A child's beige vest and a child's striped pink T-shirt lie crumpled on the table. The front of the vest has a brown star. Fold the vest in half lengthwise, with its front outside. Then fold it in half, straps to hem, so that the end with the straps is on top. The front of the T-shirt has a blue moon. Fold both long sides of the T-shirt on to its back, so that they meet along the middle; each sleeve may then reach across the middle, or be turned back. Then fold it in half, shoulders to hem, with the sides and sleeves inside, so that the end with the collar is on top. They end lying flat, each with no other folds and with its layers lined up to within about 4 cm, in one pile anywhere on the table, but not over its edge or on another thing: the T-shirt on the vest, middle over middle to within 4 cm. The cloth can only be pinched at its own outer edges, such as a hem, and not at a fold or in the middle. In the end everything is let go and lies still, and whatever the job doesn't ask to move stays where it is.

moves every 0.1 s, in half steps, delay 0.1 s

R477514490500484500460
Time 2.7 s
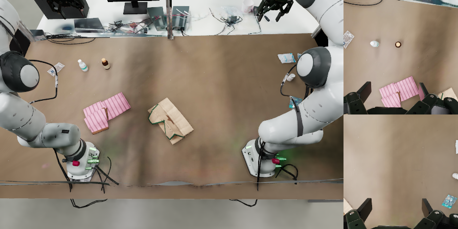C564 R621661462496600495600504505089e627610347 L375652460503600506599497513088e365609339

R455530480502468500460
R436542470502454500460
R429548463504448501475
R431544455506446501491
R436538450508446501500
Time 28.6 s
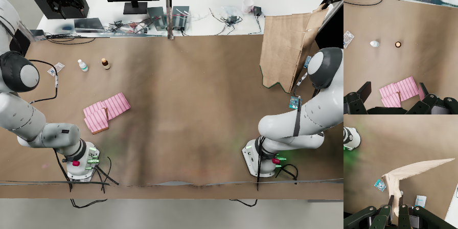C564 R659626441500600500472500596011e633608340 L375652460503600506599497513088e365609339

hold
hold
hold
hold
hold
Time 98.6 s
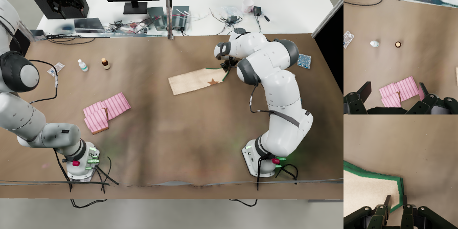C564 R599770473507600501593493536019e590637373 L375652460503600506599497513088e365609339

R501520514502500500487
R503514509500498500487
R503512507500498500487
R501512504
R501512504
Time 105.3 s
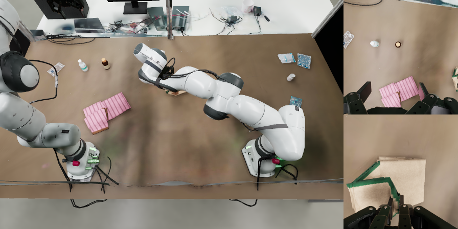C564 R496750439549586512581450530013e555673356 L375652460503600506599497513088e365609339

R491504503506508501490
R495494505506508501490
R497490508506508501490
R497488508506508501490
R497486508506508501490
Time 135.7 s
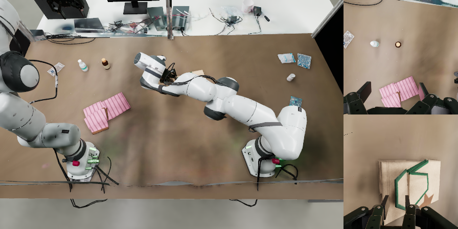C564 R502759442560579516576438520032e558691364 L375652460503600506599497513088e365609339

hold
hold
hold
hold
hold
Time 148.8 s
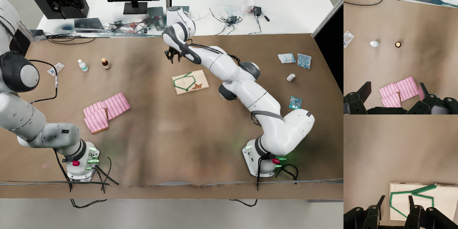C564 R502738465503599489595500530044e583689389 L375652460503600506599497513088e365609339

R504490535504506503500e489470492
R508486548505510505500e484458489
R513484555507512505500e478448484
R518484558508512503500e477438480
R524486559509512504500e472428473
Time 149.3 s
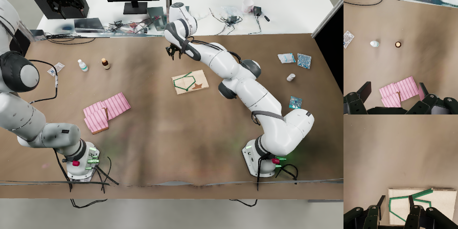C564 R504736472500600492597502526044e581684388 L375652460503600506599497513088e365609339

R527490556508514503500e470416464
R530492548507514505500e469410458
R530498536507514507500e472402454
R534504516503512509500e475390447
R543510496501508506500e480386442
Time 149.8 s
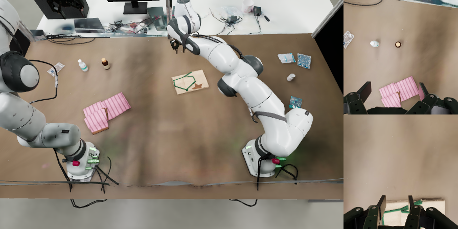C564 R511735484498600499598502517044e578670382 L375652460503600506599497513088e365609339

R550516480502506502500e485386438
R553524467e491388435
R553530451e497390435
R556534439502500500500e505394436
R555536429502498498500e512396435
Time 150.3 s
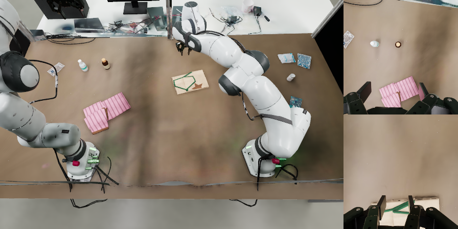C564 R520739481498600500599502515044e575655374 L375652460503600506599497513088e365609339

R553536418502494498500e519402438
R550532413500492500500e525408441
R546528413502492500500e528416446
R543524416502492500500e531424451
R538520423504492501500e532432455
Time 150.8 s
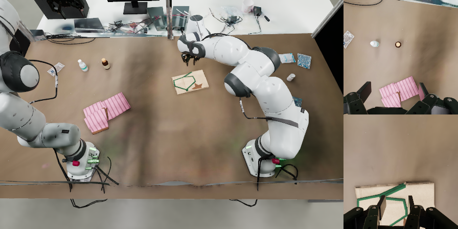C564 R529749466501600498598500520044e577640364 L375652460503600506599497513088e365609339

R532514433504492501500e531442463
R526508448504492503500e530452471
R520500465506494503500e526462478
R513492486506496503500e521474485
R505486505508500503500e515484495
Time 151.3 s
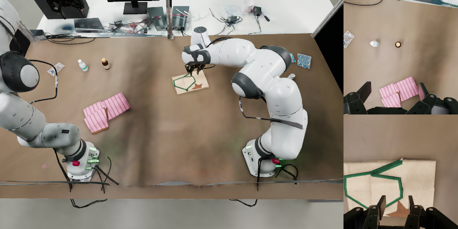C564 R535755451502600496597499525044e580632357 L375652460503600506599497513088e365609339

R499482518508500503500
R495482526510502502500
R493482529510502502500
R493482529508502501500
R493482529508502503500
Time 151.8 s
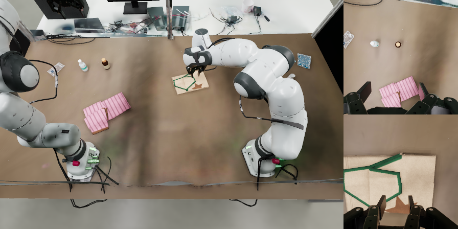C564 R536755449502600497596499527044e581630356 L375652460503600506599497513088e365609339

R493482525506504503500
R496486522
R498492514
R496498509
R495502503
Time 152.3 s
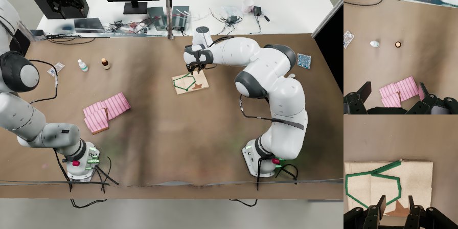C564 R536752452500600499597500526044e582629356 L375652460503600506599497513088e365609339

R496504499
R498506500
R500506500
R502504502
R502504502
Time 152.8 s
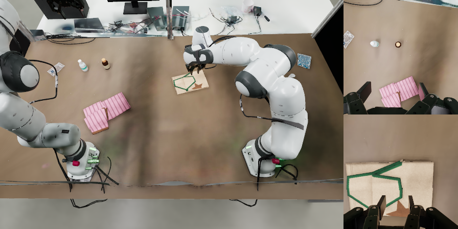C564 R535752452500600499597500525044e581630356 L375652460503600506599497513088e365609339

R502504502
R502504502
R502504502
R502504502
R504522503502498490500
R506538503505498485500
R504552503506500479500
R500558502506500477500
R497544506505500483500
R497538508506500491500
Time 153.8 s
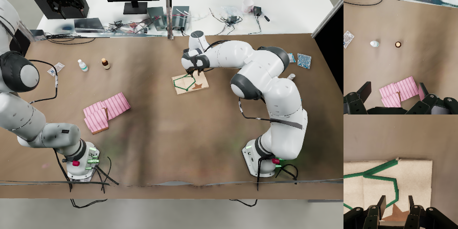C564 R537759451509600501596491525044e578633357 L375652460503600506599497513088e365609339

R499530508503500494500
R503524509
R501516508
R499516508
R496516509
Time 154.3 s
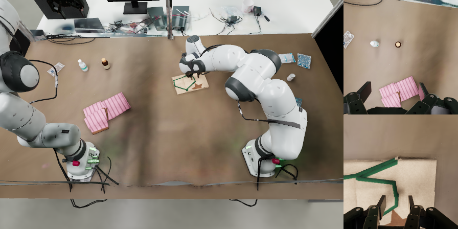C564 R537765451514599501596486525044e574638358 L375652460503600506599497513088e365609339

R494518509
R494520509
R492522509503500505500
R490518508503500505500
R489512506503500505500
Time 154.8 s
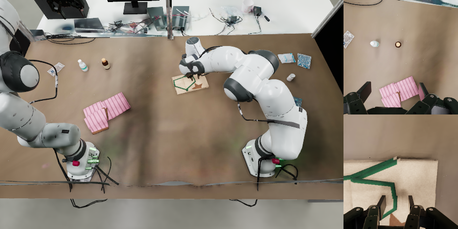C564 R538768452515599501596485525044e573639358 L375652460503600506599497513088e365609339

R491510505503500505500
R491510505503500505460
R491510505503500505460
R491510503503500505460
R496512501501500504476
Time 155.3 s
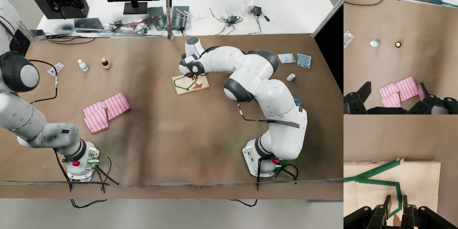C564 R537768452514599503596486526018e573639359 L375652460503600506599497513088e365609339

R496512497499502504489
R499510496499502504489
R501508496498500502489
R501508496
R501508494
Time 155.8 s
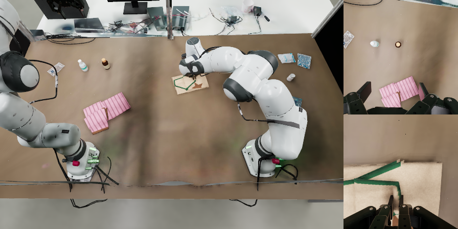C564 R536768453513599503596487524012e573640359 L375652460503600506599497513088e365609339

R501508494
R501506496
R503506496
R503506496
R503506496
R503506496
R503506496
R503506496
R503506496
R503506496
R503506496
R503506496
R503506496
R503506496
R503506496
R503506496
R503506496
R503506496
R503506496
R491468492
R479430490500498498490
R456400484502498490490
R437372477503498484490
R426370473504500478490
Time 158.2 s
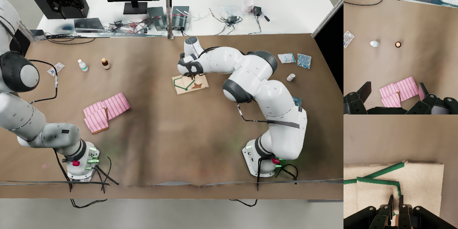C564 R533765452513599503596486525012e572640357 L375652460503600506599497513088e365609339

R424380472507502475490
R437402479507502475490
R439430487509502473490
R438454495512502470490
R442470504514504468490
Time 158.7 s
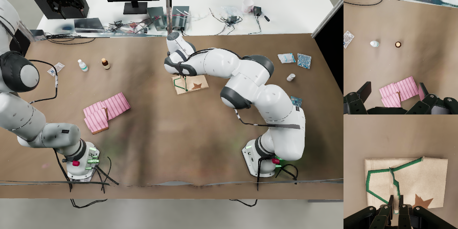C564 R516751444523597503594477527012e568641352 L375652460503600506599497513088e365609339

R446494509514504468490
R455506512513502470490
R467508516515502474490
R474500518514502476490
R485492518511504482490
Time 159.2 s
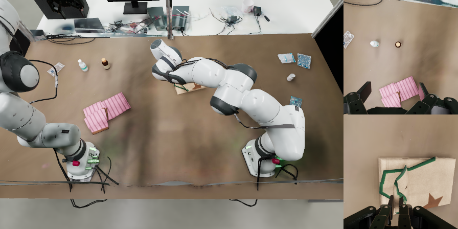C564 R505757442536593507589463526012e560655353 L375652460503600506599497513088e365609339

R491490517511504486490
R496486520510504490490
R501488518508504491490
R503494517508504491490
R501498514508504491490
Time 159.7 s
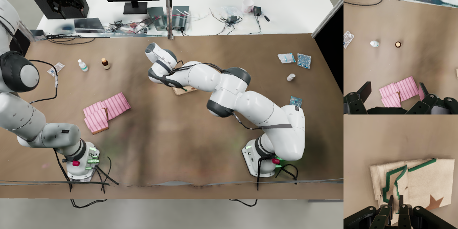C564 R503758442540591508588459526012e558661354 L375652460503600506599497513088e365609339

R502502513508504491490
R502500513507504493490
R504496513507504493490
R506494513507506493490
R506492513507506495490
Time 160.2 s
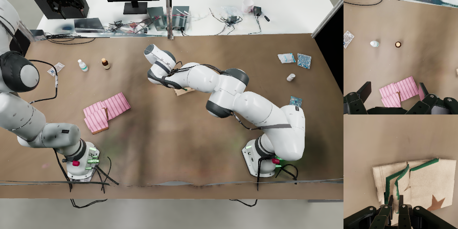C564 R502760442541591509587458526012e557663354 L375652460503600506599497513088e365609339

R508490514507506495490
R508490512505504495490
R506490511505504495490
R506490511505504495490
R506490511505504495490
R506490511505504495490
R506490511505504495490
R506488511505504495490
R506488511505504495490
R506488511505504495490
R506488509505504495490
R506488509505504495520
R506488509505504495520
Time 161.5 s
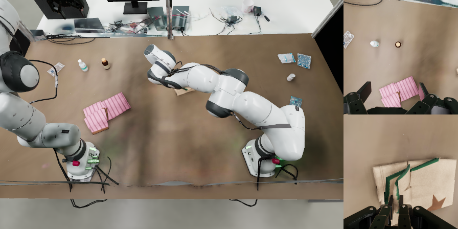C564 R502760442541591509587458525012e557664355 L375652460503600506599497513088e365609339

R506488509505504495520
R506484513507504495509
R503474515507504497500
R502470513507502497500
R503474507
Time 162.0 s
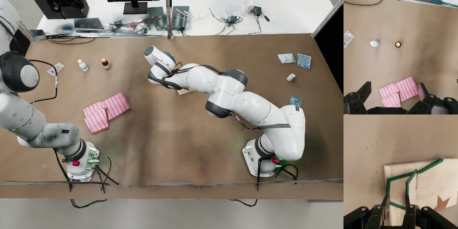C564 R503761443542590510587457523032e557665355 L375652460503600506599497513088e365609339

R502482500
R503488496
R503494494
R503496494
R501468492498500500512 L508526489500498500460
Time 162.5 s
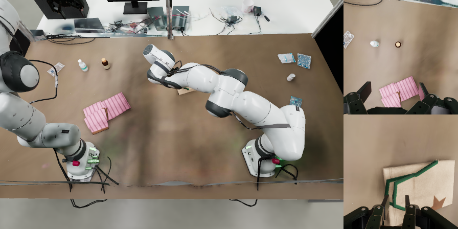C564 R503759444543590511587456523032e557665355 L375652460503600506599497513088e365609339

R500442490498500502512 L518554479498494500460
R496418489498500502511 L526578468498492500460
R496426489 L526568466500492500473
R523440486497498508500 L528570458500492500487
R549460484496496511500 L528570454500490500500
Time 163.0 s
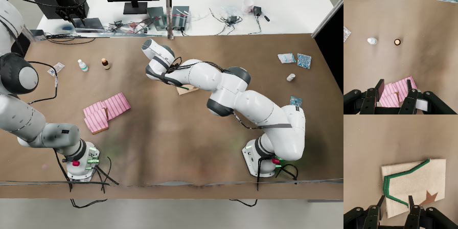C564 R502748443542590510588457521044e559658354 L378663458502600504599497516044e366608336

R576472481496496513500 L531578451500488500500
R571482476494494513500 L526562458502490500500
R579484469491492515500 L526566458502490500500
R581486468491492517500 L526568458502490500500
R589486469493492519500 L528578454500490500500
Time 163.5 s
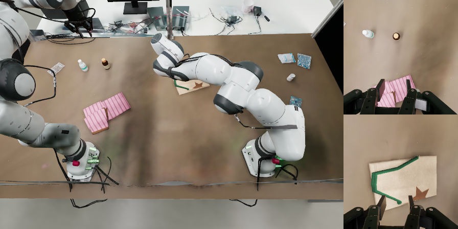C564 R512743443537592509590462520044e564646350 L382675452501600503598498520044e366607330

R574488471493492517500 L525562462500492500500
R577486469495492519500 L527564460500490500500
R579482469495490519500 L527566460502490500500
R587480469494490521500 L530574457502488500500
R570484472495492517500 L525558462502490498500
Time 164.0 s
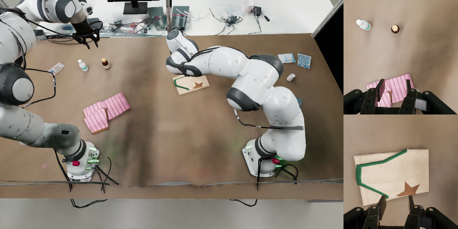C564 R528741441528596506593471522044e575631346 L387690446500600501597499525044e367607327

R572482470495492519500 L525560460502490498500
R572482472496492520500 L527562460502490498500
R580480474496492522500 L532572457502488498500
R565484475496492520500 L529558463500490498500
R568480473496492522500 L529562463500490498500
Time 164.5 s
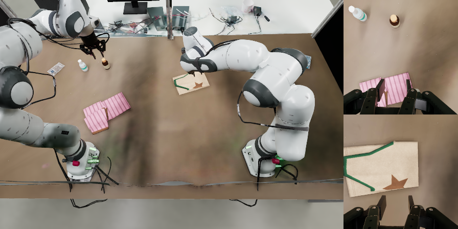C564 R542738438520598503595479523044e587621343 L391704440499600501595501530044e368606325

R570478474498492522500 L529562463500490498500
R580478474498492522500 L531572461502488498500
R565480477498492520500 L528558466502490498500
R567478475498492520500 L531562465500490498500
R569476476498492520500 L531566465500490498500
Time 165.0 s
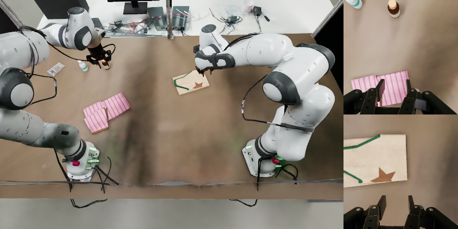C564 R555735435513599502596487524044e600613341 L395717434498600500594502534044e369607325

R577476477498492520500 L535576464500488498500
R560480480498494520500 L532562471500490498500
R561478478499494518500 L532568471500490498500
R565476479501492516500 L533572473501490496500
R571476478501492516500 L536580470501488496500
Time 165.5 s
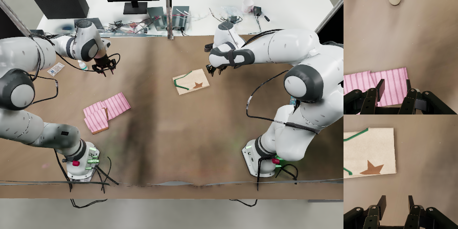C564 R569731433508600500597492525044e614609339 L399729429498600500592502538044e370607326

R556480480501494516500 L531568475500490498500
R559478478501494516500 L533570473500490498500
R563476479501492514500 L534574471500490498500
R569476480502492513500 L534578469500490498500
R556478480502494513500 L529568475500492498500
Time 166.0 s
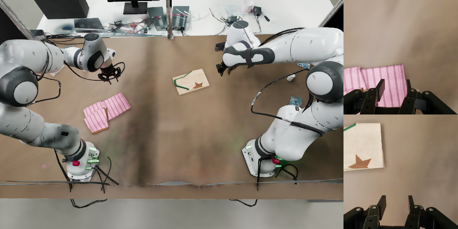C564 R583728432506600500597494525044e628607336 L404742423499600500590501543044e371608331

R549480476500494510500 L526562478500492500500
R541480477500494510500 L521552483502492500500
R536482478499494508500 L519546485502494500500
R532484479499494508500 L517540487
R526486482499494508500 L514534488502496502500
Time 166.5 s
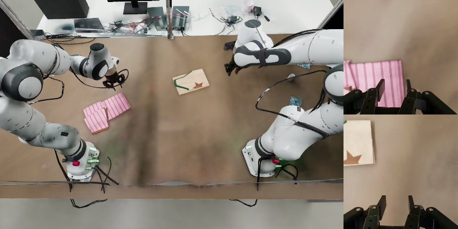C564 R592726430505600500597495525044e638607333 L407752419500600499589500546044e372609336

R519488483501494508500 L512528490
R517490485501492508500 L512524492
R515490484501492508500 L511522494
R515490484501492508500 L511522494502496500500
R515488484501494508500 L511522494
